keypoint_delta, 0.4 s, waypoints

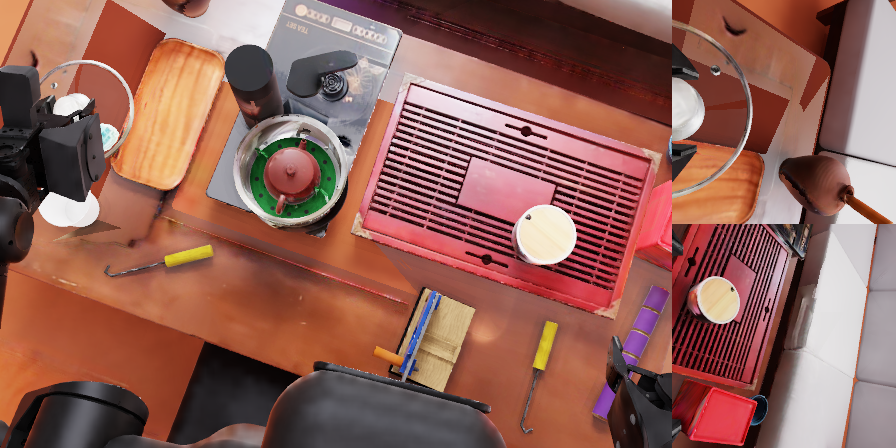R 390 948 19, -2 59 81, 100 0 3, 105. L -391 1100 349, 6 71 70, 100 0 -9, 51. Camera 1252, 0 99 16, 100 0 0

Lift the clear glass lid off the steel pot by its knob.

L470519533442499508522498495
